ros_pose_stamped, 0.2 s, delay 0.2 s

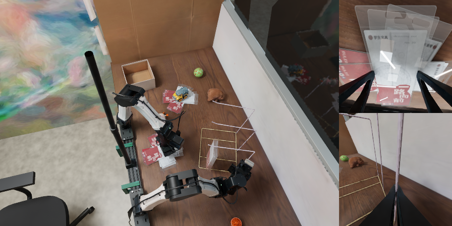R 568 -175 149, 78 61 -16, 62 -79 -1, 3. L 202 43 20, -1 0 -100, 20 -98 -1, 83. Camera 101 -458 1240, 13 51 -85, 97 -24 0
right_pose: {position: {x: 0.5684, y: -0.1750, z: 0.1486}, orientation: {x: -0.722, y: -0.243, z: -0.611, w: 0.216}}
right_gripper: {position: 0.0030}
left_pose: {position: {x: 0.2025, y: 0.0428, z: 0.0200}, orientation: {x: -0.995, y: -0.102, z: 0.004, w: 0.003}}
left_gripper: {position: 0.0828}

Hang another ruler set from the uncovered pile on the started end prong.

right_pose: {position: {x: 0.5684, y: -0.1750, z: 0.1488}, orientation: {x: -0.722, y: -0.244, z: -0.611, w: 0.216}}
right_gripper: {position: 0.0000}
left_pose: {position: {x: 0.2128, y: 0.0464, z: 0.0444}, orientation: {x: -0.995, y: -0.102, z: 0.009, w: 0.005}}
left_gripper: {position: 0.0734}
